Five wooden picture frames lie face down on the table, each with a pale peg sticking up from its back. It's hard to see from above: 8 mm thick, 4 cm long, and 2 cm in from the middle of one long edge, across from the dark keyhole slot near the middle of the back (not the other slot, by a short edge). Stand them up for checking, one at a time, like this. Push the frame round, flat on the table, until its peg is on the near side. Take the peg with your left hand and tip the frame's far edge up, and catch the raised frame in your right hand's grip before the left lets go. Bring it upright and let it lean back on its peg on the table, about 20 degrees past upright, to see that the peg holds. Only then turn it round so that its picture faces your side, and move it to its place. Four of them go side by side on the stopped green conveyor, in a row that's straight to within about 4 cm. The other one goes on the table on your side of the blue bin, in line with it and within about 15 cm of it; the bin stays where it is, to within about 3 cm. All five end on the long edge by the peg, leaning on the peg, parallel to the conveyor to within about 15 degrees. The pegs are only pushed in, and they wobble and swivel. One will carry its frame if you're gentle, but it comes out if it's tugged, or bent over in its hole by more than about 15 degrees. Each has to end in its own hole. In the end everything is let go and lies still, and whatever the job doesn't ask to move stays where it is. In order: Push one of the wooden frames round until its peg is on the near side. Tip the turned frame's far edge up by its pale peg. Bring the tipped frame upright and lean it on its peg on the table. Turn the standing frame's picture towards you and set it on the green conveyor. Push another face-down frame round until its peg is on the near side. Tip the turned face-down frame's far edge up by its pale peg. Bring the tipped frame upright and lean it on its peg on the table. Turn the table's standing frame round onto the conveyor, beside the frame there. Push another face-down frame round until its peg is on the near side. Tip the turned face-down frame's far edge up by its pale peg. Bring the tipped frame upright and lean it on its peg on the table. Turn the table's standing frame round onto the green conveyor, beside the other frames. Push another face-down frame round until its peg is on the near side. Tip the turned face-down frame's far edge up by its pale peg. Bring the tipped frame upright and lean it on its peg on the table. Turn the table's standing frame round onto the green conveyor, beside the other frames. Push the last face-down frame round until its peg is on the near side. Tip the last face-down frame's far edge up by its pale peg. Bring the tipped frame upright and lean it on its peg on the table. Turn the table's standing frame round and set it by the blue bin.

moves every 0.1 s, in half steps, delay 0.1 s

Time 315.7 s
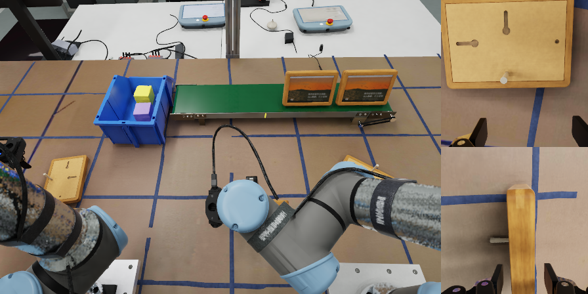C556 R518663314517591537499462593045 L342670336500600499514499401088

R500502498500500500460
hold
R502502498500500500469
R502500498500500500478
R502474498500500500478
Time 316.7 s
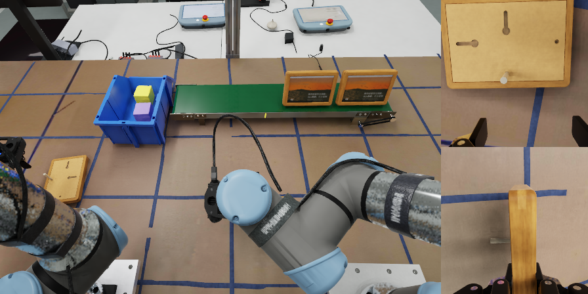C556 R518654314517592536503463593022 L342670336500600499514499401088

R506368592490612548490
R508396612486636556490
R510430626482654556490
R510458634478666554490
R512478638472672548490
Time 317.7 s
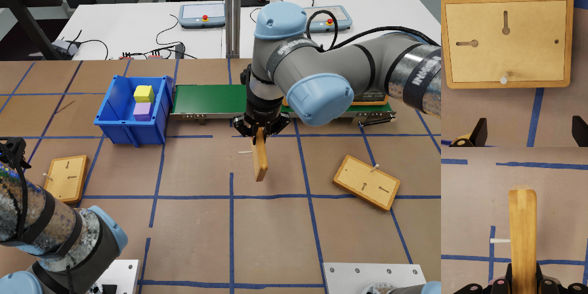C556 R520635348500600500600500497022 L342670336500600499514499401088

R512498676450678500490
R512498702446678492490
R514498742444672484490
R514498774440666478490
R514504772446642476490
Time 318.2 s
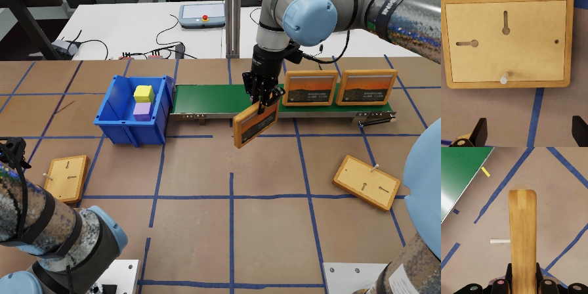C556 R521634376490597477557487419022 L342670336500600499514499401088

R514510758452618478490
R512524702466582482490
R508536650478552488490
R506534594488530492490
R504528556494514496490
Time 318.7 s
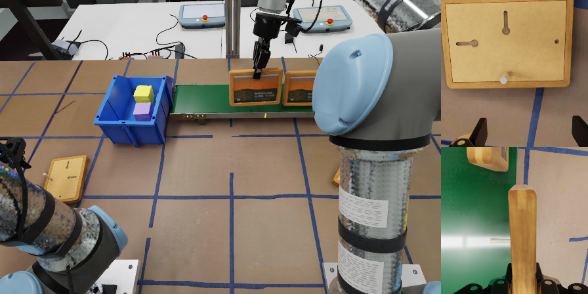C556 R522636411483592464503464407022 L342670336500600499514499401088

R502518530496508498490
R502510514
R502504508
R502502504
hold
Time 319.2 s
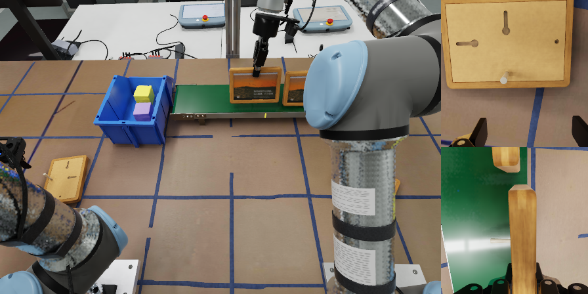C556 R522639417482591463498462408022 L342670336500600499514499401088

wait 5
R498504498
R498508498
R498518498
R500526498
R500526500 L500502500
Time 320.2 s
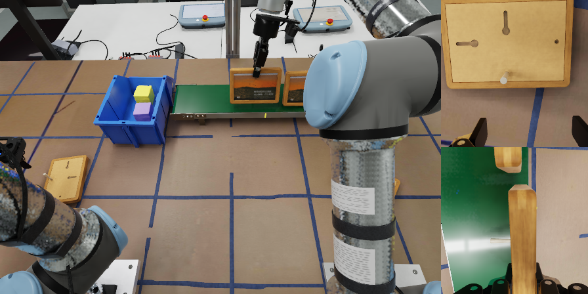C556 R522640417482591462498461408022 L342670336500600499514499401088

R500524500
R500516500 L500530502
R498510500 L498558502
R498506500502498500523 L498590502
R498504500500498500523 L500612502
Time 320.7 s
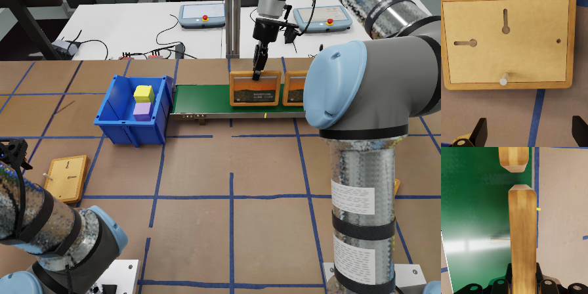C556 R522643417482591463498462408022 L342673336500600499514499401088

R500502500500500500523 L504600502
R500498500500500500523 L506584500
R506474510500500500516 L526554506500504502500
R512448520 L542532510500508502500
R518426526 L576516522500530500500
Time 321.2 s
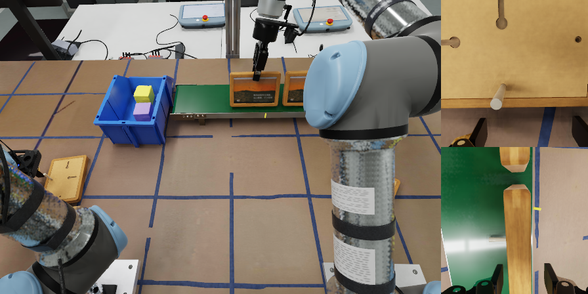C556 R522643417482591463498462408045 L343686336500600499514499401088

R522412530 L604508532500548500500
R520422488 L630504534500566500500
R516436446 L646500534500578500500
R530452382502496490500 L658498514500566500500
R544458334506494482500 L664498496500552500500
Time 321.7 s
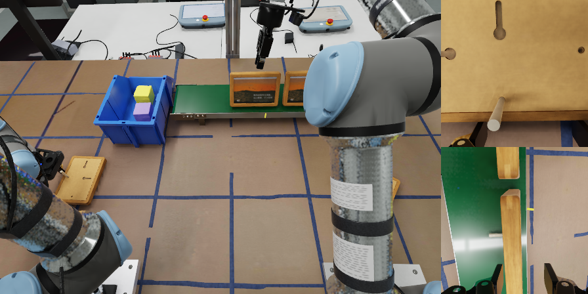C556 R525632417482591462498461408045 L358688341500600499488499401088

R578470312510490466500 L666498476500532500500
R606480302514486454500 L668498462500518502500
R634490306516482444500 L668498454500508502500
R650494314518480436500 L668500450
R660496320518480432500 L668500448
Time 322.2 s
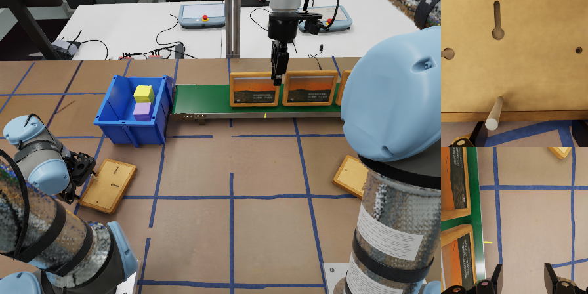C556 R537628391501594467497467406045 L384688338500600499471499404088

R662496326520480432500 L668500448
R650498344518482438500 L668498446
R634500362516482444500 L668498446
R600518398512488458516 L668498446
R570534428508490470516 L668498446
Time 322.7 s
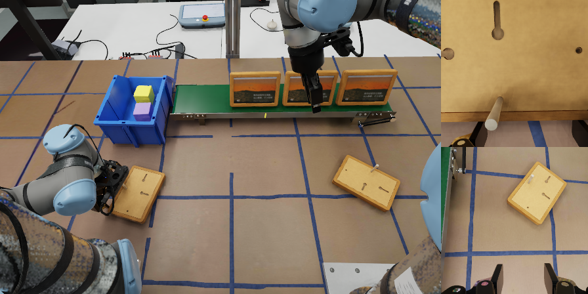C556 R560628366535591477497476403045 L409688330500600499471499404088

R542538456506494482516 L666500444502496500500
R522538476504498490516 L664500442500492500500
R510528488 L656500434500466500500
R504516494 L648498428500442500500
R502508496 L646500428500422500500
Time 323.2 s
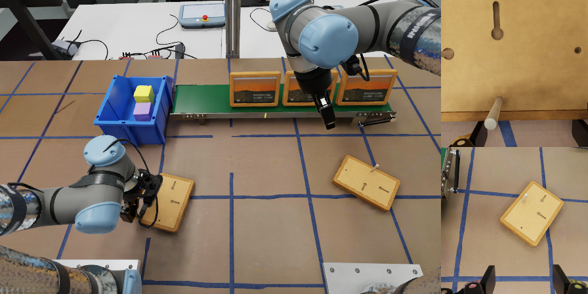C556 R567633359545587481498479402061 L434688322500600499476499403088

R502504498 L646498434500408500500
L650500448500402500500
L654500460500398500500
L656500478500396502500
L658500494500396502500
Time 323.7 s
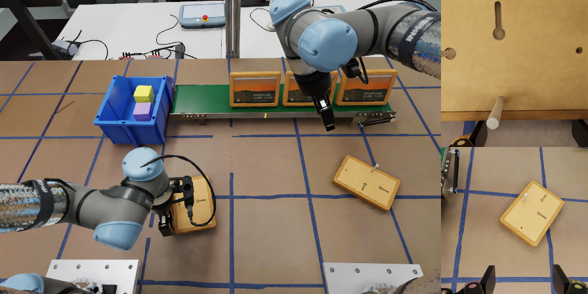C556 R567634359545587481498480402061 L457688313500600499522499403088

L658500512500396500500
L656500528500396500500
L652500546500396500500
L648500562500394500500
L638500578500394500500
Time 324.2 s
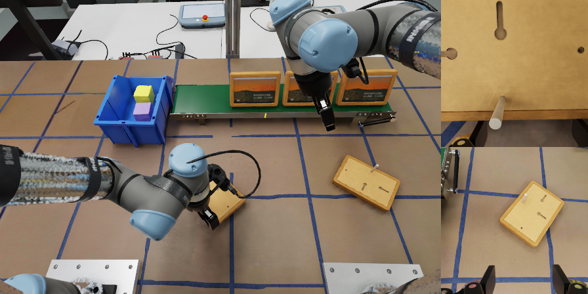C556 R567634359545587481498480402061 L480688316500600499570499429088

L630500592500394500500
L616500604500398500500
L602500610500400500500
L578500600500418500500
L558500588500436500500
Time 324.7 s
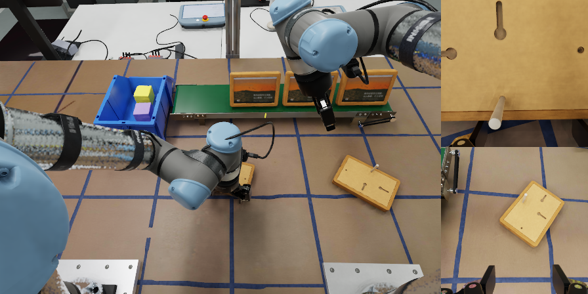C556 R567634359545587481498480402061 L499688330500600499597499475088

L536488560500458500500
L520476538500476500500
L510456518500488500500
L504440506498494500500
L494444510488498500500
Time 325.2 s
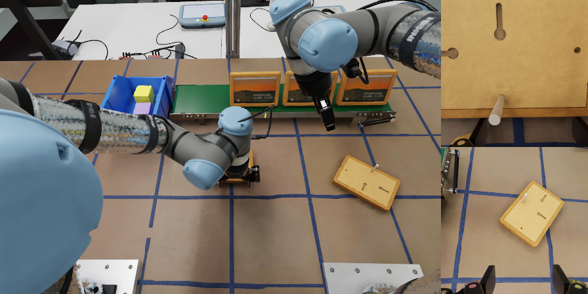C556 R567634359545587481498480402061 L504686338500600499600500497088

L486454518478498500500
L474470532462500502469
L464482544450500502469
L466490544452500502469
L468494538456500500490
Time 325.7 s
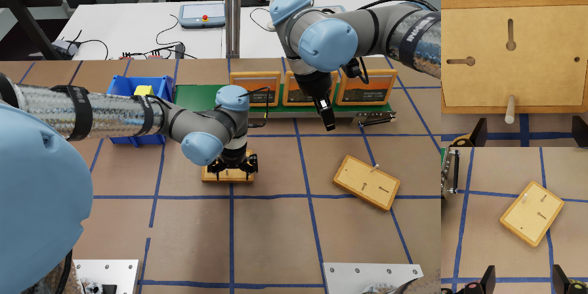C556 R567634359545587481498480402061 L502680341500599485600500498081

L478496528470500500482
L486496518480500500500
L492498510490500500500
L496498506
hold
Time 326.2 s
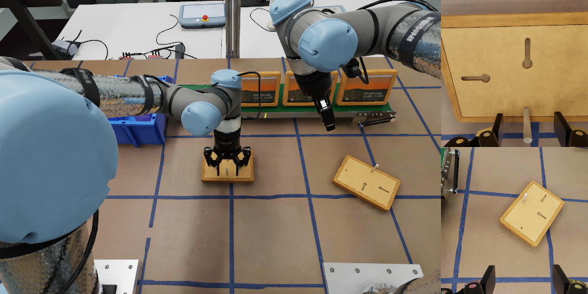C556 R567634359545587481498480402061 L498679345499595470600500498056

hold
hold
hold
hold
hold
L500500498500500500460
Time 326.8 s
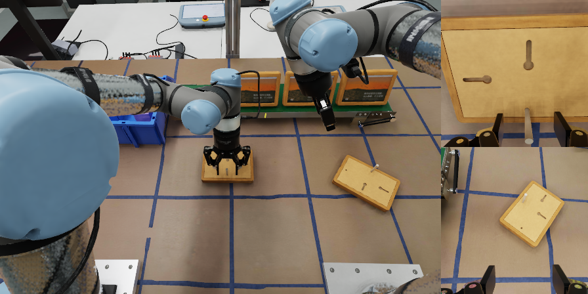C556 R567634359545587481498480402061 L498679346499595470600500498056

L498500496500500500460
L498500496500500500460
L498500496
L498500498500500500460
L498498498500500500473
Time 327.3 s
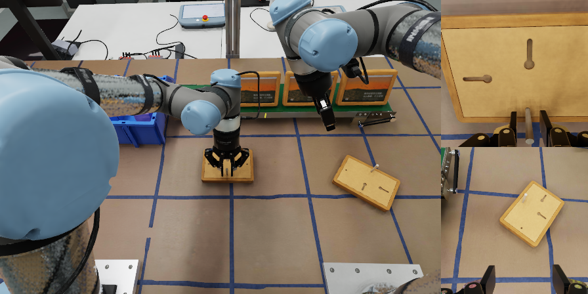C556 R567634359545587481498480402061 L498679345499595469600500498022

L500498500502500500484
L500498500502500500484
L500498500502500500493
L500498500504500500493
L500496496512500500493
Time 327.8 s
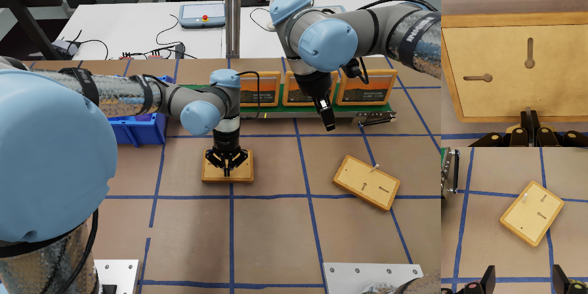C556 R567634359545587481498480402061 L498679345499595470600500498007

L500492494522500500493
R498500500 L500486490534500498493
R496500500 L500482486546500498493
R474508500496500500500 L500478484554500498493
R452514500492500500500 L500474482560500498493
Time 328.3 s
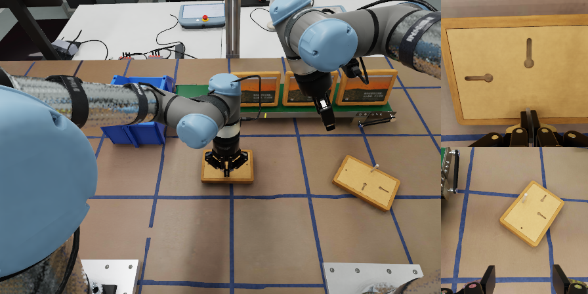C556 R567634359545587481498480402061 L498678344500599483600500498007

R410528500484500500500 L500476480562500498493
R376538500478498500500 L500478480564500498493
R346548498472500500500 L500482480566500498493
R326554498470500498500 L500486478566500498493
R314558498468500498500 L500492478566500498493
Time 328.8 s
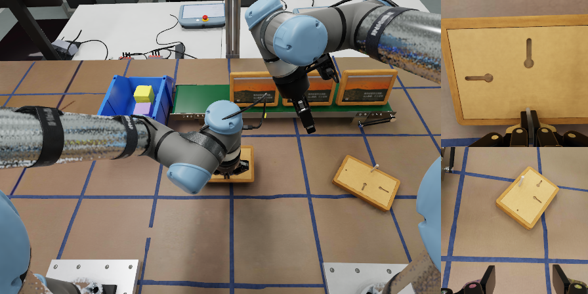C556 R553638359545585474498472404061 L498674341501599516600500497007

R306560496466500498500 L498498478566500498493
R304560496466500500500 L498504480566500498493
R302560496466500500500 L498512478564500498493
R302560496466500502500 L498516480558500498493
R302562496466502502500 L498518482552500498493
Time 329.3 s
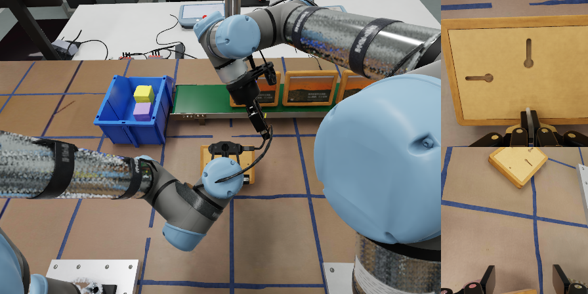C556 R524647359545579459498455411061 L498674339502587549600500497007

R316558496468502502500 L498518486540500500493
R330554496470502502500 L498516490528500500493
R368542496476502500500 L498514492518500500493
R402532496482500500500 L498512496510500500493
R438520496488500500500 L500508498
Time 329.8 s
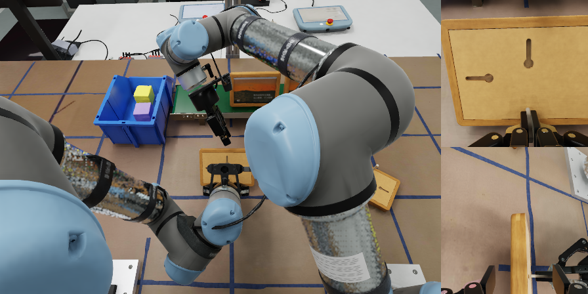C556 R498655359544572447498442419061 L498676337502576565600500497007

R464512498494500500500 L500506498
R482506498 L500506500
R492504500 L500506500
R496502500 L500504500
hold
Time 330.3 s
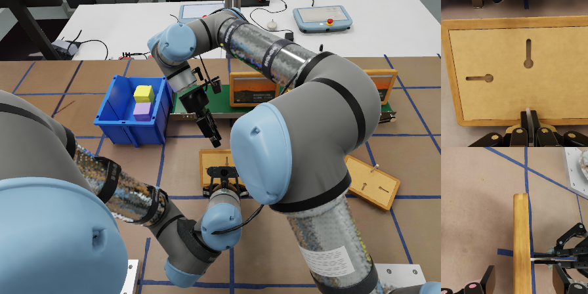C556 R492657359544570444498439421061 L498677336502574567600500497007

hold
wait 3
R500510492
R500518484498500500500
R498540468496500500487
R498554454494500500487
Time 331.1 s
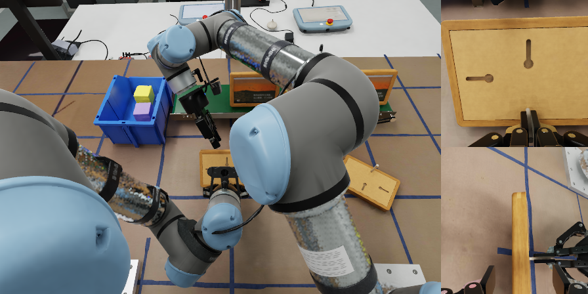C556 R491658358544570444498438421061 L498677336502575566600500497007

R498552454496500502487
R498544460
R500530472
R500516484
R500506492498500500460
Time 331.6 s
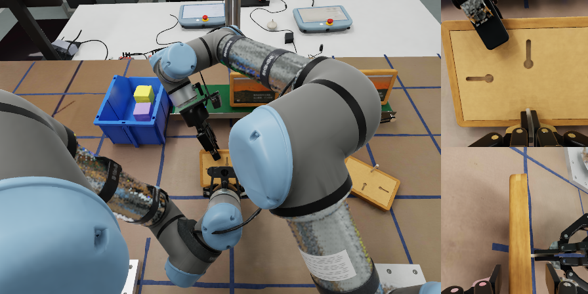C556 R491665352544569442498437423048 L498677336502575567600500497007

R500502496500500500460
R500498498500500500460
hold
R500498500500500500466
R500498500500500500478
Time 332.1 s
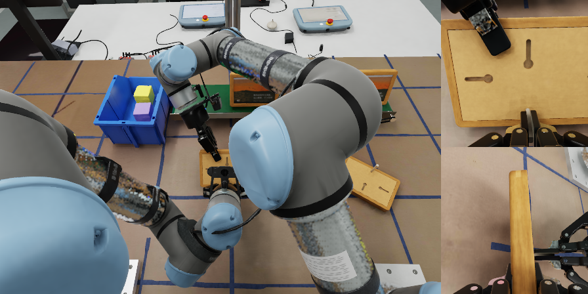C556 R491666351544569442498437423022 L498677336502575567600500497007

R500498500500500500478
R500498500500500500478
L500502500500500500537
L500502500500500500537
L500500500500500500537
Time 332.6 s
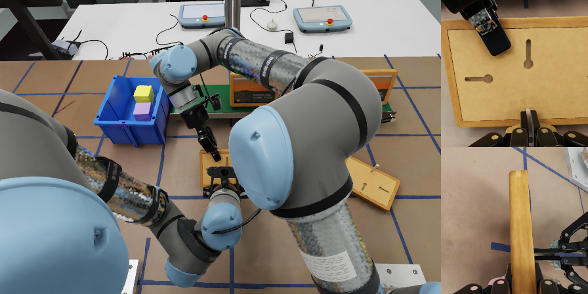C556 R491666351544569442498437423022 L498677336502575567600500497007

L500498498500500500537
L494472490498500502525
L490446482496500502510
R500496502 L458426476490500500500
R500490502 L428416472482500500500
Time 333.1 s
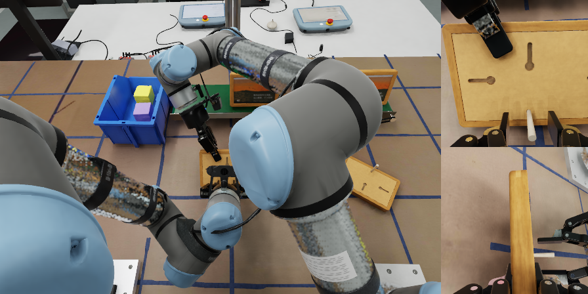C556 R491666351544569442498436423022 L497674336502575566600500497044

R500472500506500500490 L378432476470500500540
R500454498510500500490 L338448482460500500540
R500444492528500500490 L308466486452500500540
R502440488546498498490 L290476486448500500540
R502450482564498498490 L280482486444500500531
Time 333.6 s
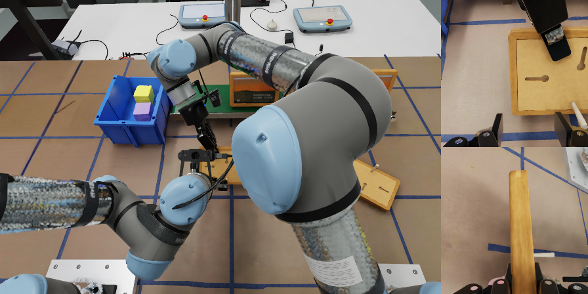C556 R491661351544572446498440420022 L478664333501585553600501497065

R502462478580500498490 L276482486444500500515
R502474476588500498490 L274484486444498500500
R502484474594500498490 L274482486444498498500
R500490472598500498490 L278482486444498498500
R500496472598500498490 L282480488446498498500
